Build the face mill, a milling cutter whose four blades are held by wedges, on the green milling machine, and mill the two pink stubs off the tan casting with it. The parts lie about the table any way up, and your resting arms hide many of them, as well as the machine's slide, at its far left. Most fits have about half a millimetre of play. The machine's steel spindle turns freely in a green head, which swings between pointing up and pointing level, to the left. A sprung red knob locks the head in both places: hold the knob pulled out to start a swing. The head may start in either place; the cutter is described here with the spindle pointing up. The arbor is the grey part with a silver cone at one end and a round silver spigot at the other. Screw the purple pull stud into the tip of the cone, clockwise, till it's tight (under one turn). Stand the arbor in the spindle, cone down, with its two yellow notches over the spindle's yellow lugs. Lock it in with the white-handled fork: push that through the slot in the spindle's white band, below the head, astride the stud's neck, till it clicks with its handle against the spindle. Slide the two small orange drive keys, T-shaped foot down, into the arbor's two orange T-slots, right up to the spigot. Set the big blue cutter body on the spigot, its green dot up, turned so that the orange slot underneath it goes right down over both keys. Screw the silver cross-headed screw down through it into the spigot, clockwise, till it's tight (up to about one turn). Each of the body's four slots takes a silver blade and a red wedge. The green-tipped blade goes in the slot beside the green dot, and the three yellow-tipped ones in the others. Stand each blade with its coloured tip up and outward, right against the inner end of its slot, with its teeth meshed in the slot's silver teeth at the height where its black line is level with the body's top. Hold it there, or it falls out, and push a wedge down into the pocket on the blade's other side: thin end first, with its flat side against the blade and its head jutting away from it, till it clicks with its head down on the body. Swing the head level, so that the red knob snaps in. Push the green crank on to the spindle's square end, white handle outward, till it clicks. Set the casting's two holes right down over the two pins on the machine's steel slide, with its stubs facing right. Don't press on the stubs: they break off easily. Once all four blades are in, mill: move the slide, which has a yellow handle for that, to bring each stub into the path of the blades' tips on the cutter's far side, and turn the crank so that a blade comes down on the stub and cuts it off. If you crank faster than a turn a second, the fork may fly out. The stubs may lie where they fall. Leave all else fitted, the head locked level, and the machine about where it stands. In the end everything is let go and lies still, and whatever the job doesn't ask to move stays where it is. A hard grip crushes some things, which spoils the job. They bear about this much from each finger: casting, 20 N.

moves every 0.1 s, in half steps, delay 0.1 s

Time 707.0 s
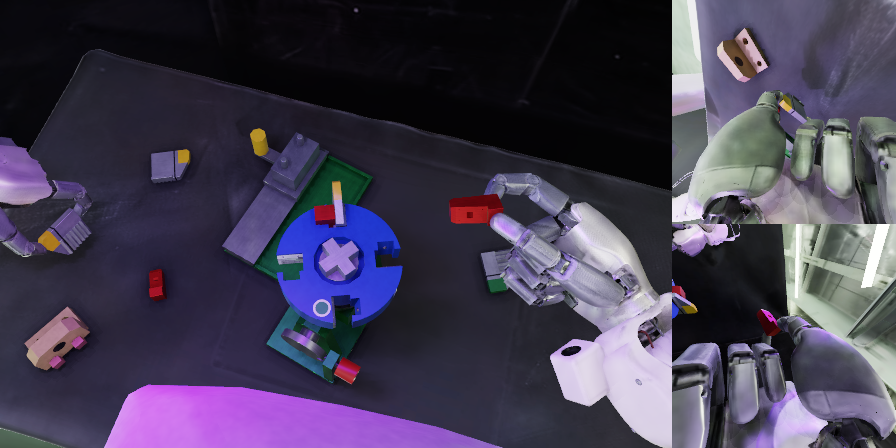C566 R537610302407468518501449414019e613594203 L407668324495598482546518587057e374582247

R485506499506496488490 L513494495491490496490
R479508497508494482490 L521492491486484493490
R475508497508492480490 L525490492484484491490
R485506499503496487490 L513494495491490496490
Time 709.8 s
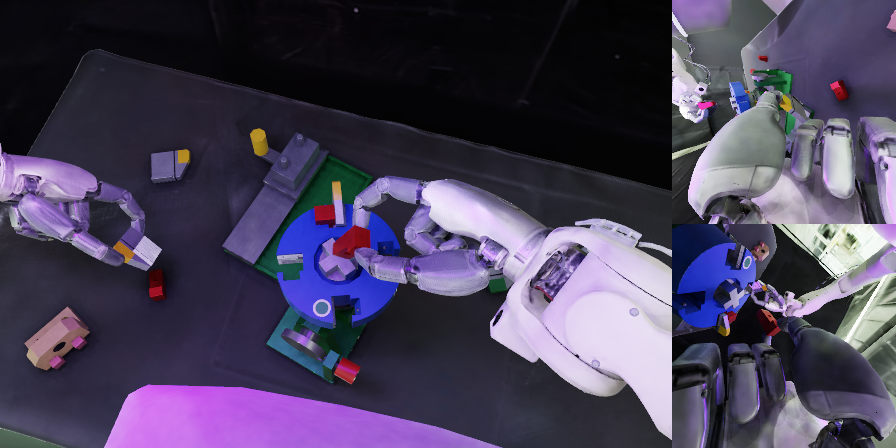C566 R507620299414550493498482402019e608587222 L435657313552562441500569572057e377581251

R484504500506496488490 L513494493489490496490
R477508499508494482490 L521492491486484493490
R475508497507492478490 L523492491484484491490
R485504497503494487490 L511496493491490496490
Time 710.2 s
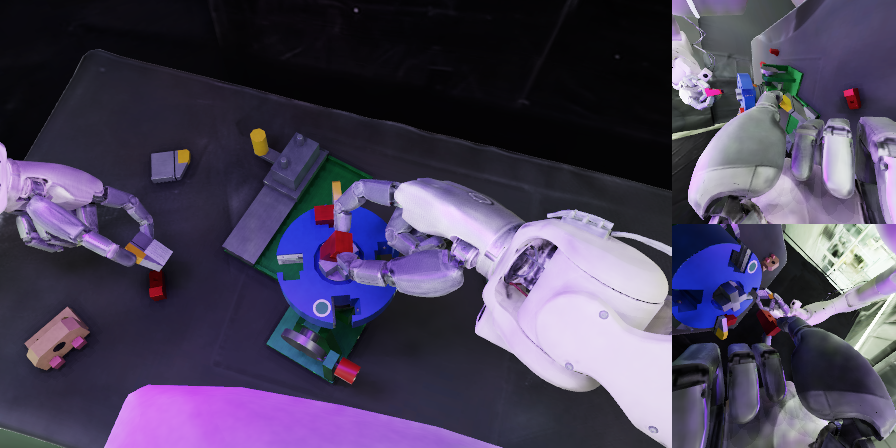C566 R503622299421561492500487401019e606585226 L439655311561553441496576565057e376581251

R484506500506496488490 L513496493491490496490
R477510499508494482490 L521492491484484493490
R475508497508492480490 L523492491484484493490
R485504497503496487490 L511496495491490496490
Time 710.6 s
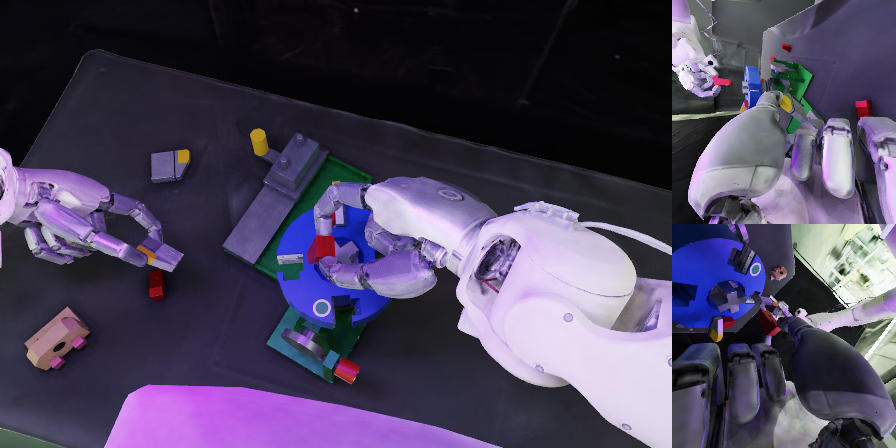C566 R499624299429570492503492400019e603583231 L443654309568545443494582557057e376581250

R483506498505496487490 L513494493491490496490
R477510499508494482490 L521492491484484493490
R475510497508492480490 L523492491484482493490
R485506497503496487490 L513496493491490496490
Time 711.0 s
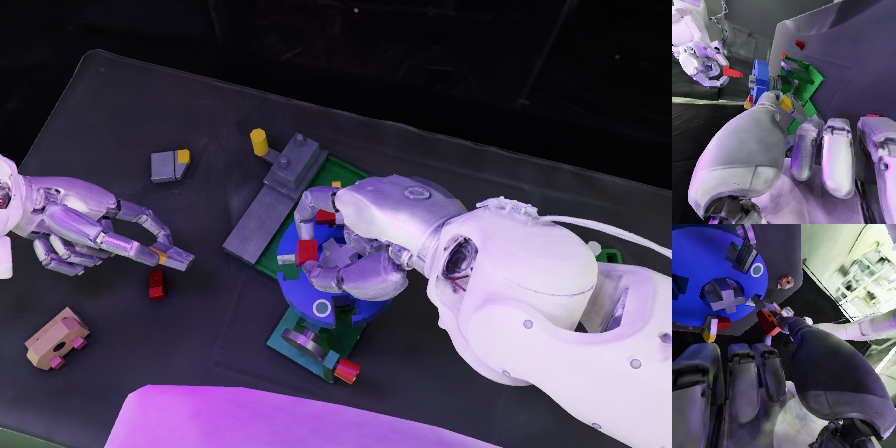C566 R495625298439579493506496400019e599580236 L447652308576536446492587548057e376581250

R489512498502498491490 L509496496493494497490
R487522499504496489490e482480518 L513494493489490496490
R485524499506496488490e478476519 L515494493488488494490
R485522499506496488490 L515494495488488494490
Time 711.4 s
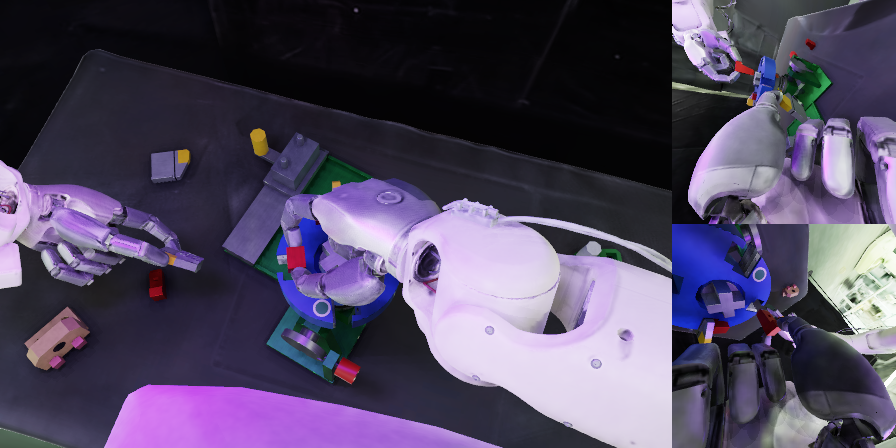C566 R492629298446584494509498400019e596577240 L450651306581530449492591541057e375581249

R489518498502496491490 L511496495491490496490
R496508499 L515496493489488496490
L520492489484484493490
Re494480501 L522492489484484493490
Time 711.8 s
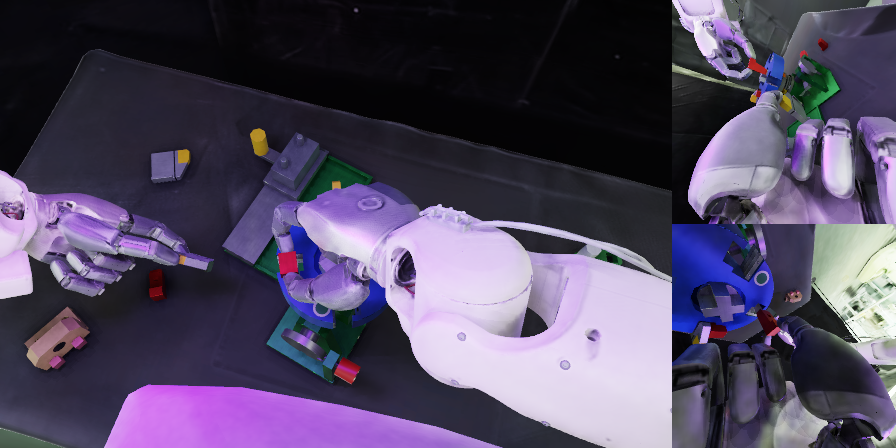C566 R490632298450586494510499401019e593575242 L453650305586522455492595532057e375581248

Re492476502 L511496493491490496490
L513494493491490496490
L521492491484484493490e500492498
L521492491482484494490e500492498
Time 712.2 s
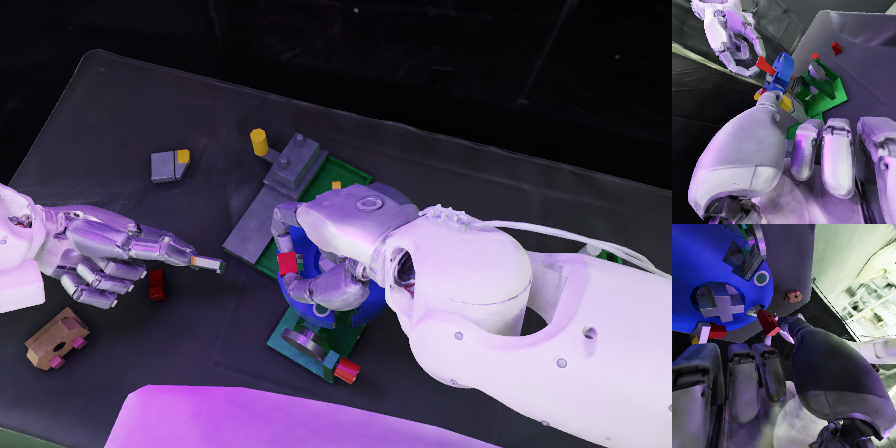C566 R490632297450586494511499401019e592573242 L457649302591514462494597521057e374581247

L514490499493490495490
Re492474502 L513496495493492495490
Re490472502 L517494494488488494490
L517494492488488494490
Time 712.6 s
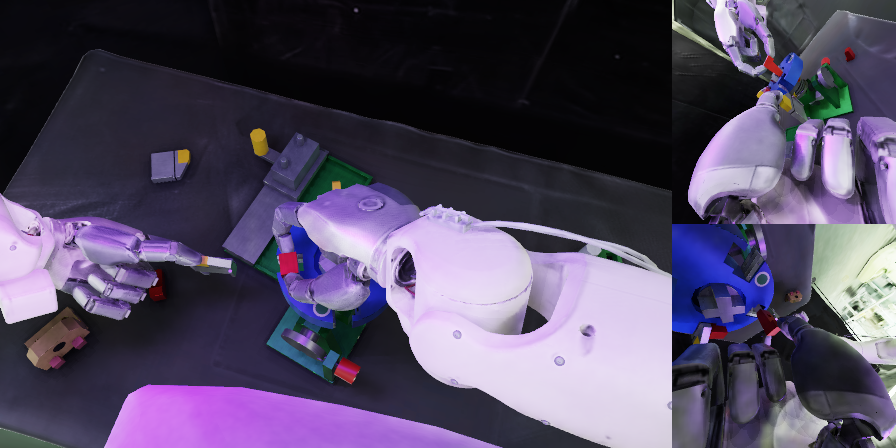C566 R490632298450586494510499401019e592571242 L461647301595507469496599513057e374581246

L515496493489488496490
L511496495491492498490
L510498498495496497490
Re490476502 L512498497498496498490
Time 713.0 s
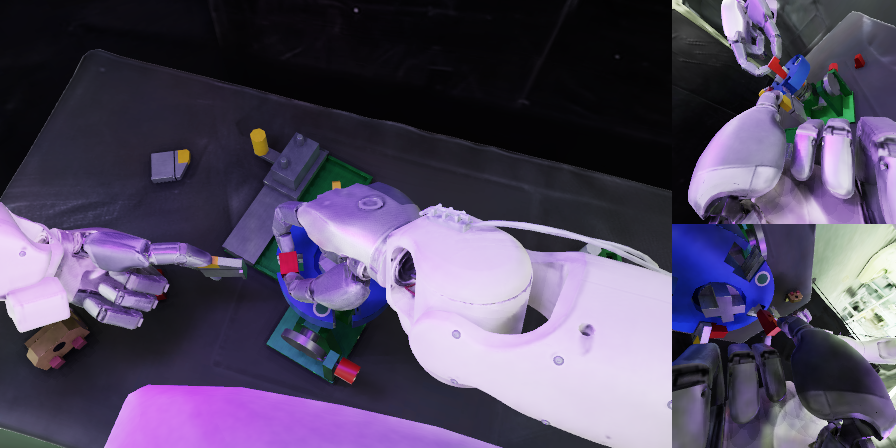C566 R490632298450587494511499401019e591570242 L464646300597503475499600506057e374581246

Re490476500 L512498497496496499490
L510498500
L510498500498496498490
L510498500
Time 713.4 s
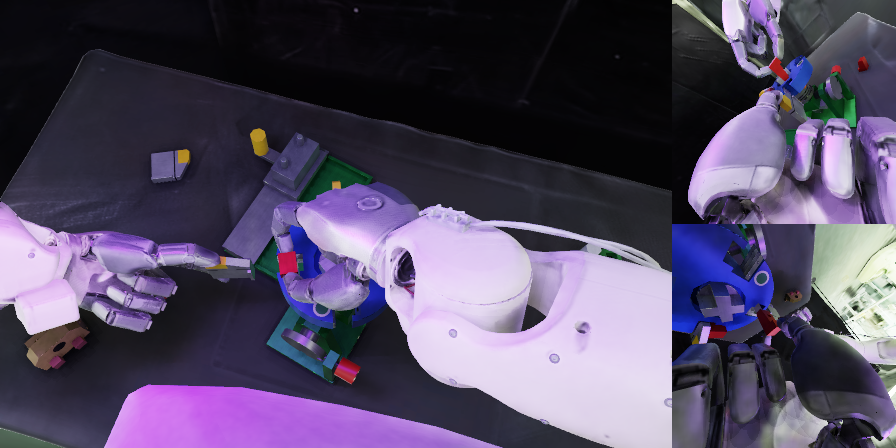C566 R490632298450586494511499401019e590567243 L466645300597501478499600503057e374581246

L508500500498498498490e504490509
Re490480500 L508498498e504490509
Re490478500 L509494502500498498490
L506498501
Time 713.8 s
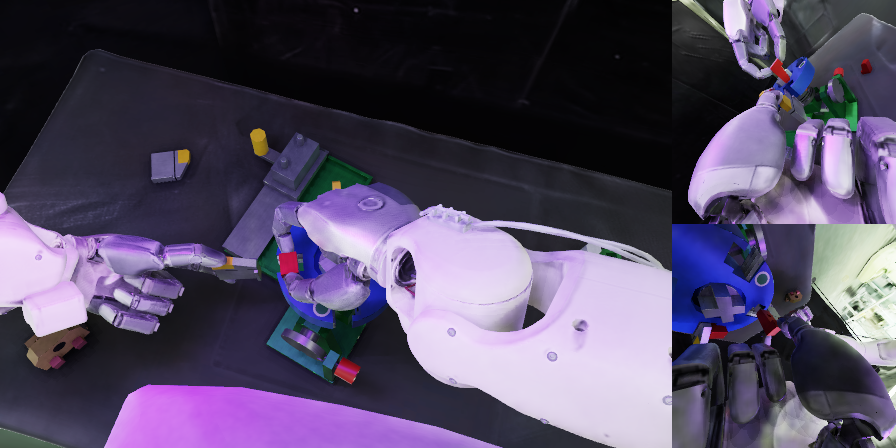C566 R490632298450586494510499401019e589565243 L468645299598500479500600502057e375579248

L506500499498498498490
L508500500
L508498500498498500490
L506498499
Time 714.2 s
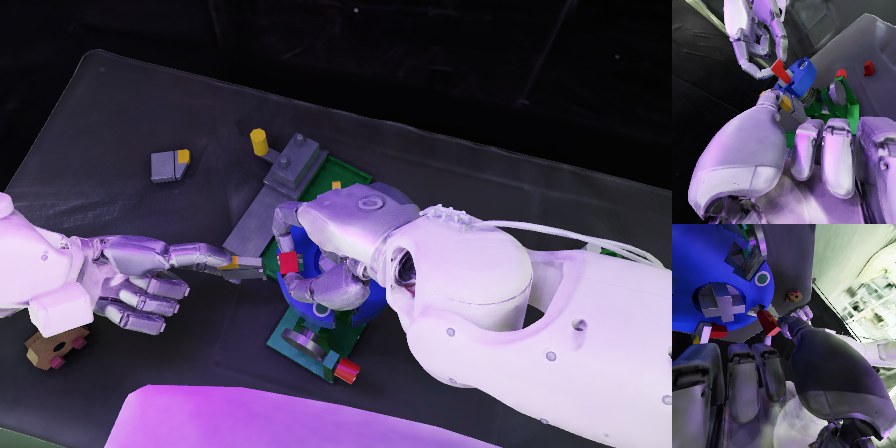C566 R490632298450587494511499401019e589565243 L469645299598499481501600500057e375579248

Re490480500 L506498499498498498490
Re490480500 L506500499
L506500501498498498490
L506500501e504488507
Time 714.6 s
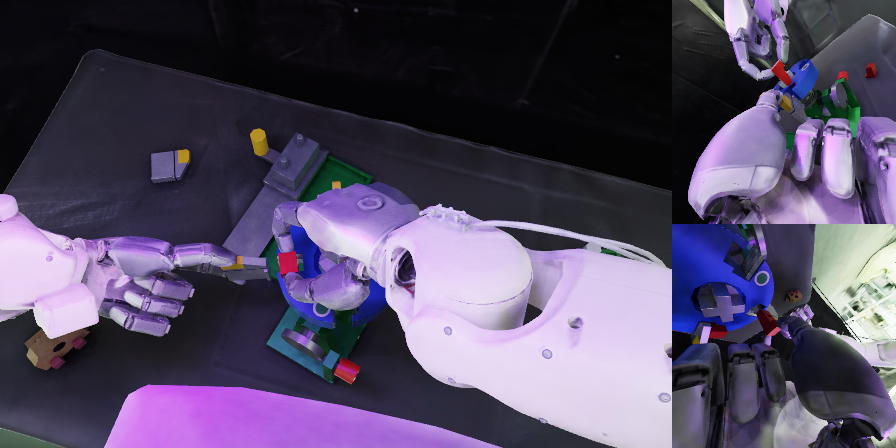C566 R490632298450586494511499401019e588562243 L471645299598498482502600499057e376579249

Le503488505
L502496502
hold
hold
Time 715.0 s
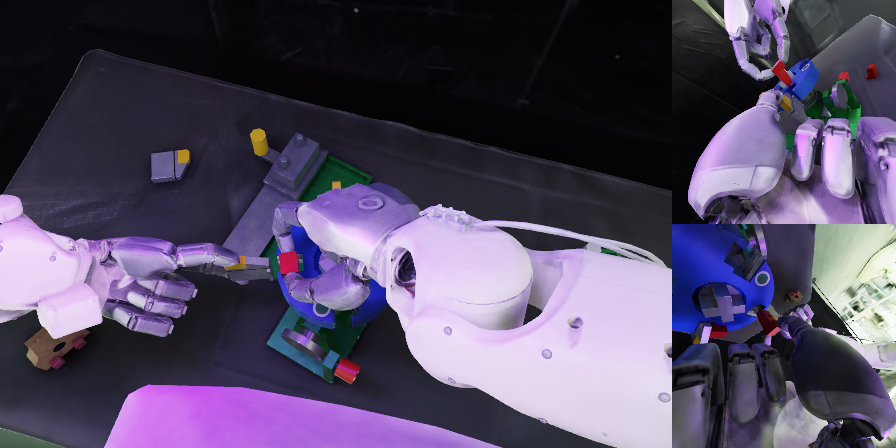C566 R490632298450587494510499401019e588562243 L471645299598498482502600498057e376578250

hold
hold
L502498500
L504498499500502502490
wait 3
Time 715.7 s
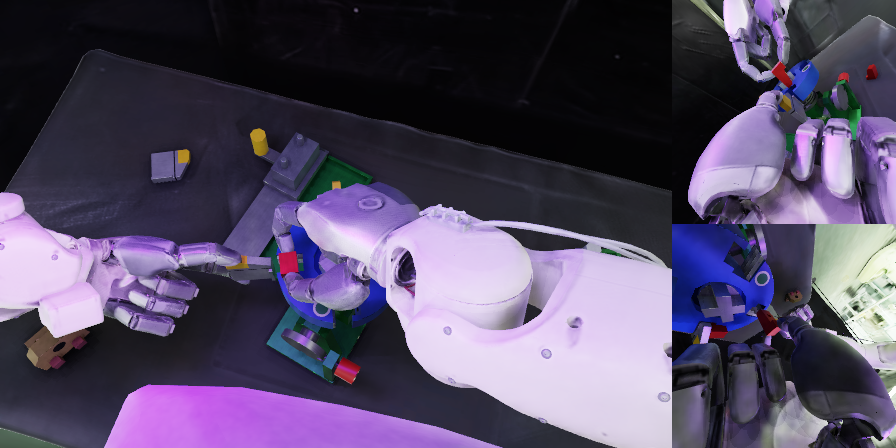C566 R490632298450586494511499401019e588562243 L472644299598498482501600498057e376578250

hold
L504502499
L506500501
L508500500
L506500501
L506500501
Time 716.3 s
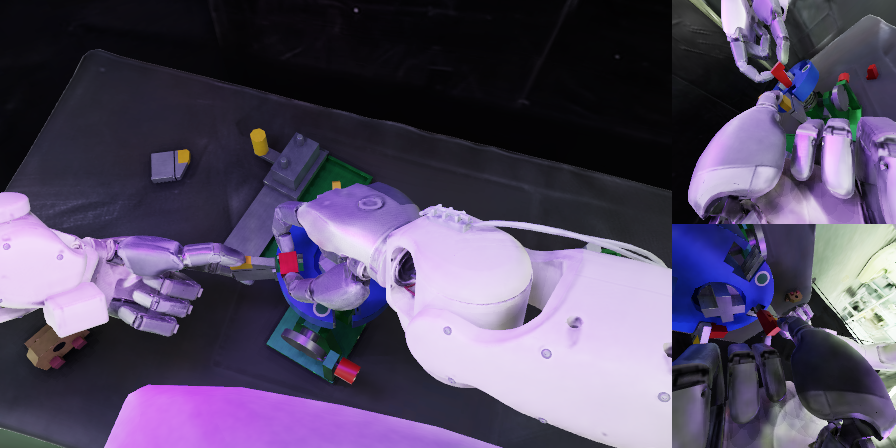C566 R490632298450586494511499401019e588562243 L473645299598499482501600498057e377577251

L506500501
L506500501
L506498501e509484514
L508498500e511482514
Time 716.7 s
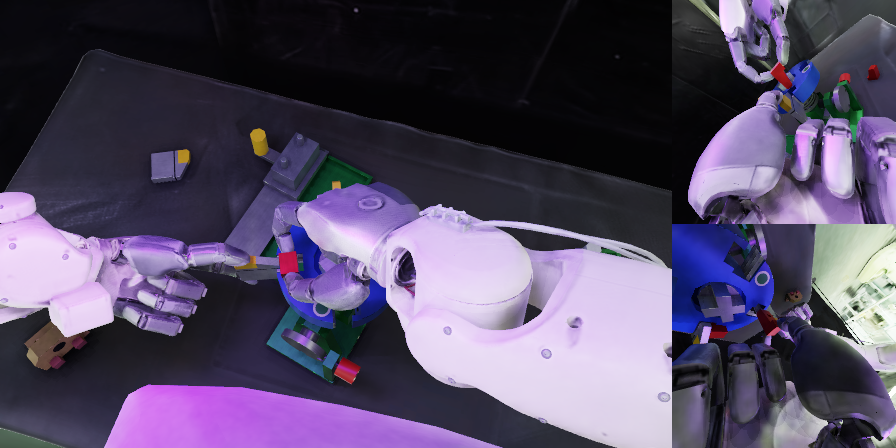C566 R490632298450586494511499401019e588562243 L474645299598499482501600498057e378577253

L509496502
L506500501
L506500501
L506500501
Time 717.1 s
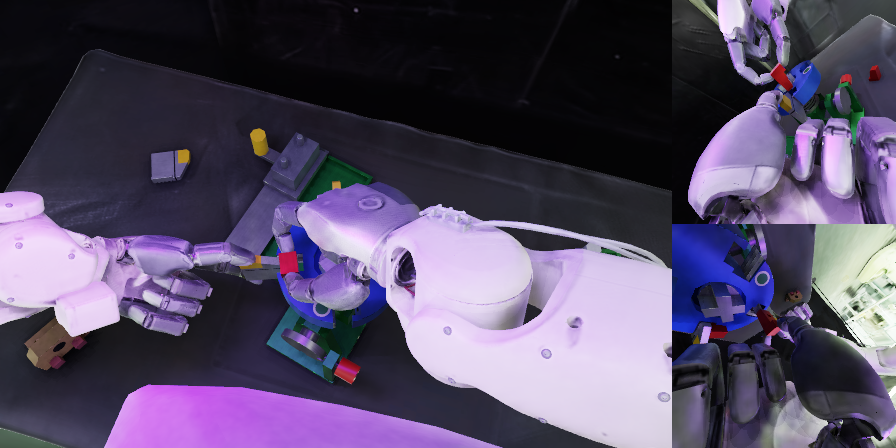C566 R490632298450586494511499401019e588562243 L476645299598499482501600498057e379574255

L509500502
L509500502e511484514
L506500501e511484514
L506498501
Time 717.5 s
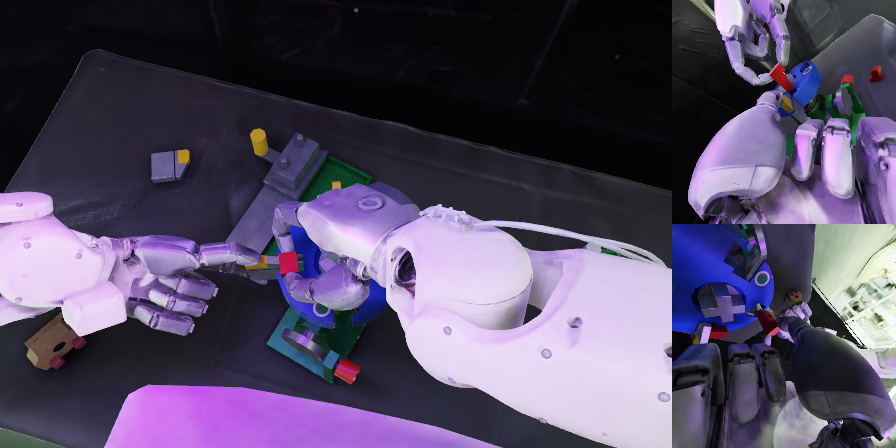C566 R490632298450586494511499401019e588562243 L477645299598499482501600498057e381573257

L506498501
L508500500
L506500501
hold
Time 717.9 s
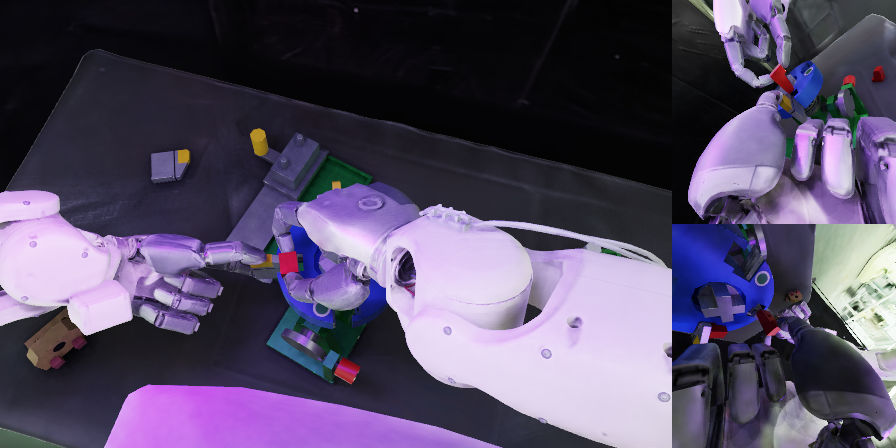C566 R490632298450586494511499401019e588562243 L478645299598499482501600498057e382572258

Le506492507
Le505492505
hold
hold
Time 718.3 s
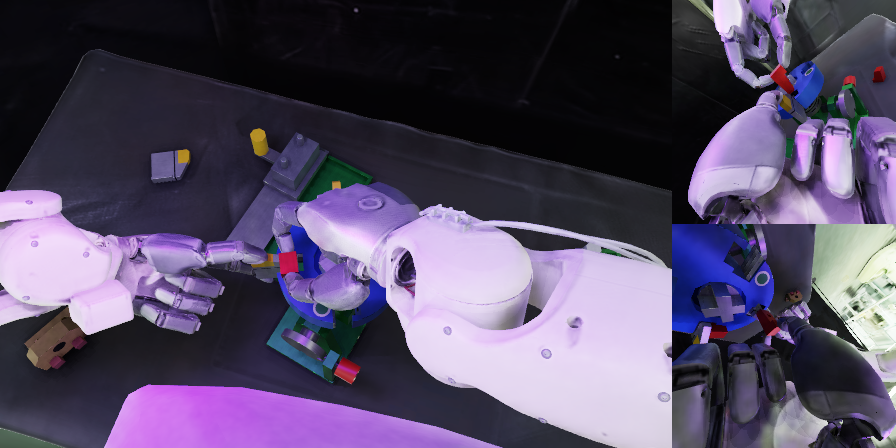C566 R490632298450586494511499401019e588562243 L479644300598498482501600498057e383571259

hold
hold
R498502502502504500490 L503500503
R498504502502506502490 L505500505
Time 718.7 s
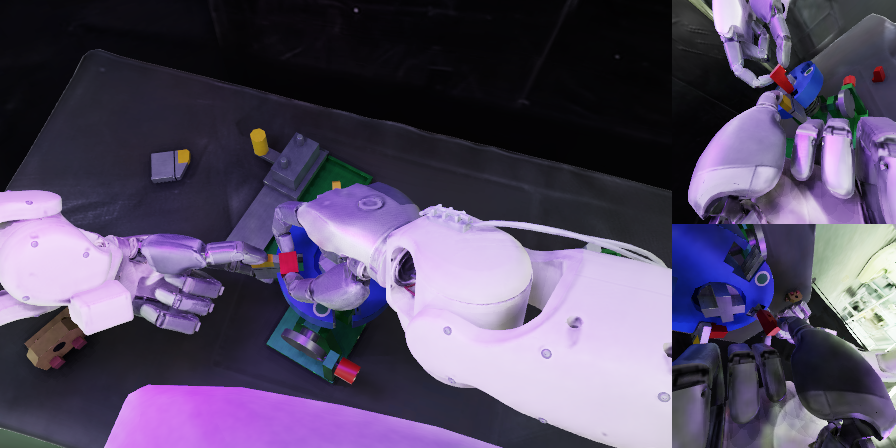C566 R490632298450586494510499400019e588562243 L479645300598499482501600498057e383571259

R500504500 L505500503
R500504502502504500490
R501506504502508500490e488484503 L504500501
R500504500e486480503 L506500501
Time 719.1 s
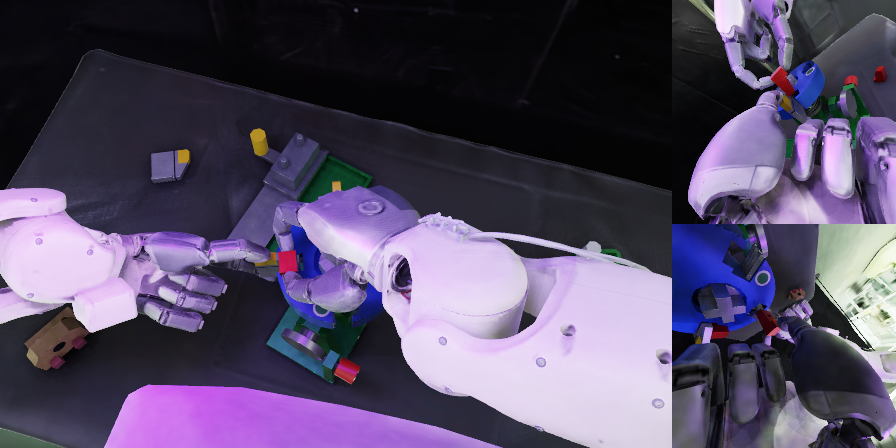C566 R490632298449586498506501400019e587562243 L480645300598498481501600498057e384570260

L504500501e510488510
Le510488508
hold
hold
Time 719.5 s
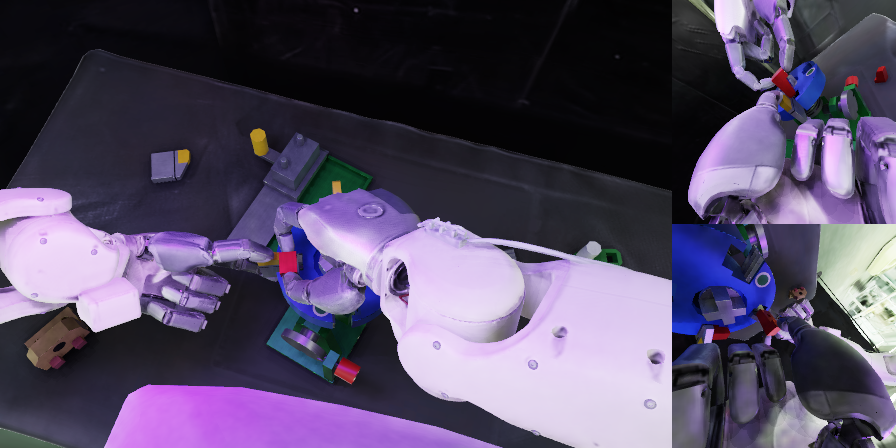C566 R490633298449586498505501400019e586560243 L480645300598499482501600498057e385569261

hold
L498500500
L496500499
L494500499
L496500499
L496500501
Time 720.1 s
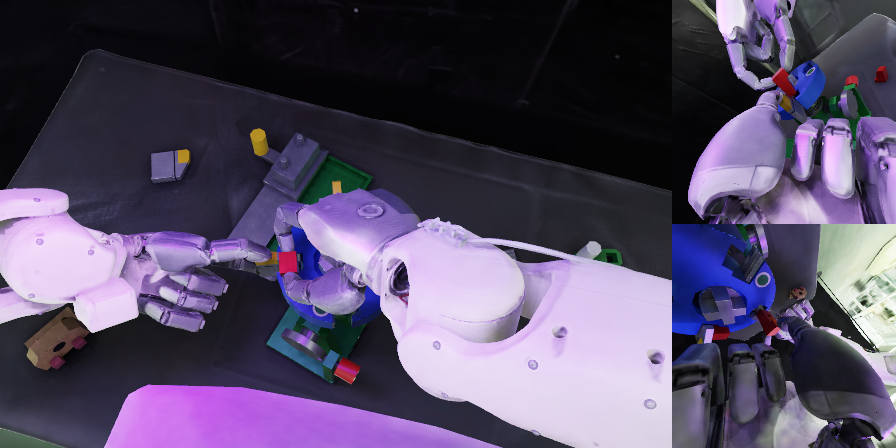C566 R490633298449586498505501400019e586560243 L480645300598498482501600498057e385569261

L500500502
L504500501
L504500501
L504502501e510490510
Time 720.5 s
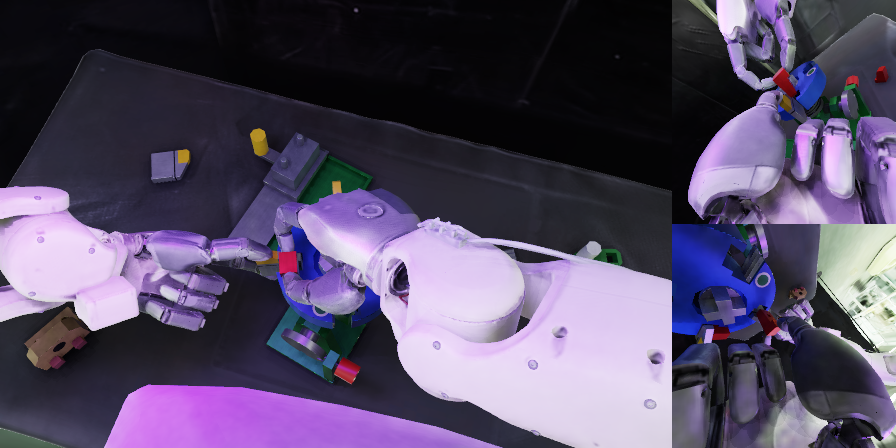C566 R490633298449586498505501400019e586560243 L480644300598498481501600498057e385569261

Le510490508
hold
L500500500
L498500500
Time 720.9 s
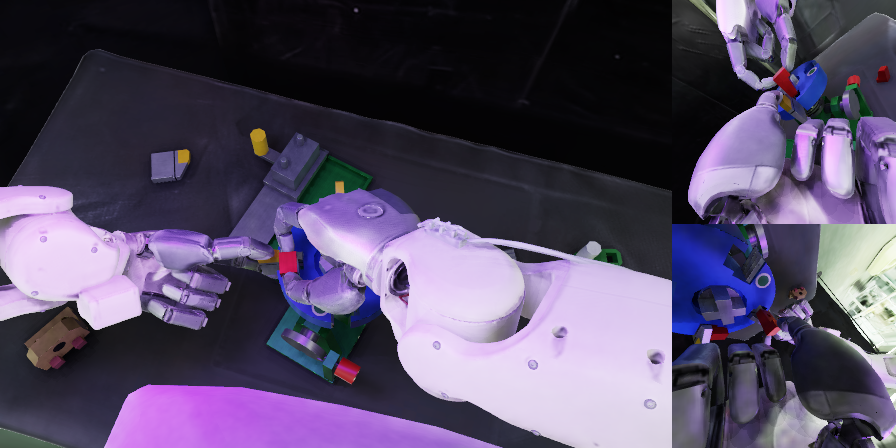C566 R490633298449586498505501400019e586560243 L480644301598498482501600498057e386568262

L496498499
hold
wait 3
R498502502500506502490
R499504506500512502490
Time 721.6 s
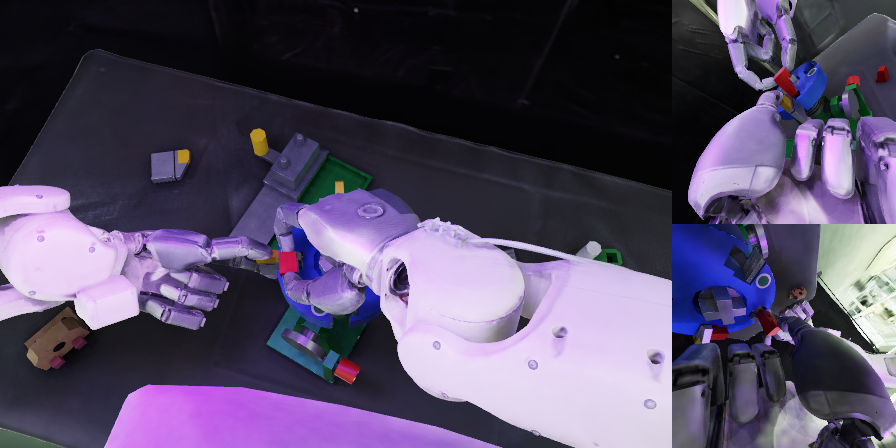C566 R490633298449586499504501400019e586560243 L480644301598498482501600498057e386568262

R499502504498506502490
hold
Re494490499
Re494490499
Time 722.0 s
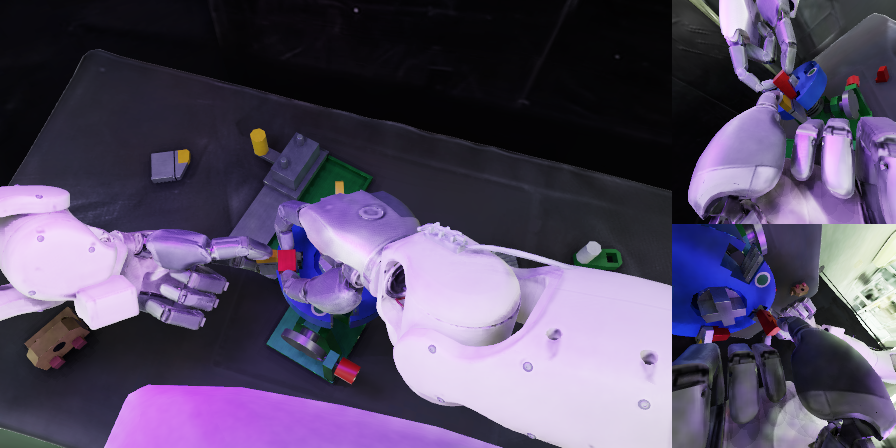C566 R490633299448585500500500400019e586560244 L480644301598498482501600498057e386568262

hold
R502504500
R502506500
R500508500
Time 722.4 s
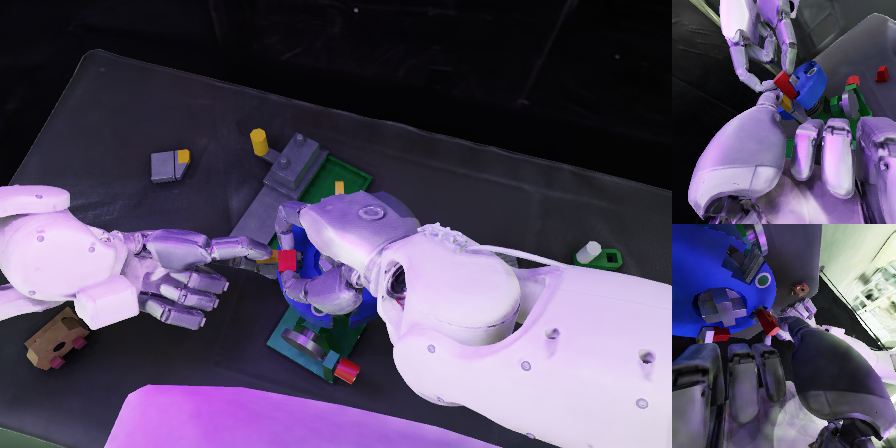C566 R490633299448585500500501400019e585559244 L480644301598498482501600498057e386568262

R500506500e482478502
R500504500e480474502
R498504502
R500506500
